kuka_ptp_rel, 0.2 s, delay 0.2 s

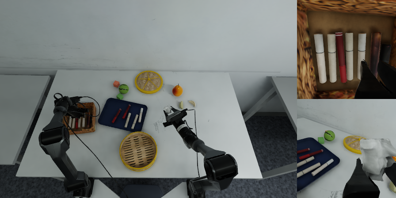R joints 14 87 -29 -16 -42 1, 377 -155 182, 87 43 -23, 47 -87 15, 43. L joints 18 112 -79 -10 55 13, 391 387 66, 15 -9 -98, 14 -98 11, 24. Camera -103 -31 1045, 54 -1 -84, 1 -100 2

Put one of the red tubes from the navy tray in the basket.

R: GRIP(38.1)
L: PTP_REL {A1 -4.50, A2 0.11, A3 -0.14, A4 0.90, A5 -0.07, A6 -1.08}
L: GRIP(23.1)
